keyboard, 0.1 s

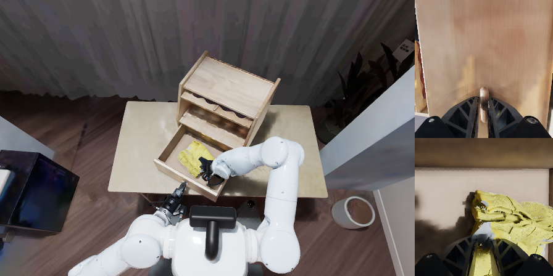R -19 1180 407, -43 88 20, -71 -47 52, 11. L -115 1157 311, 50 11 86, -6 99 -10, 10. Camera 1246, 0 89 45, 100 0 0

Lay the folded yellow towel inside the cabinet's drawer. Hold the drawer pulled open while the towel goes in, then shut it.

R> w1 x11 L> x10
